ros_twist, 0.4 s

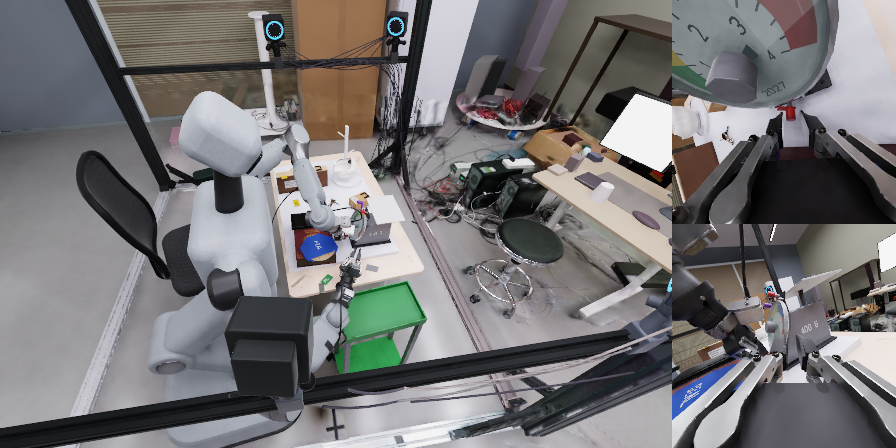R 412 124 95, 53 83 13, 81 -46 -35, 17. L 394 265 39, 39 40 -83, -27 -81 -52, 23. Camera 126 -650 1070, 17 68 -71, 97 -23 1

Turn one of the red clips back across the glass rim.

right_twist: {linear: {x: 0.000, y: 0.000, z: 0.000}, angular: {x: 0.00, y: 0.00, z: 0.00}}
right_gripper: {position: 0.018}
left_twist: {linear: {x: 0.000, y: -0.002, z: -0.001}, angular: {x: -0.18, y: 0.02, z: 0.08}}
left_gripper: {position: 0.026}
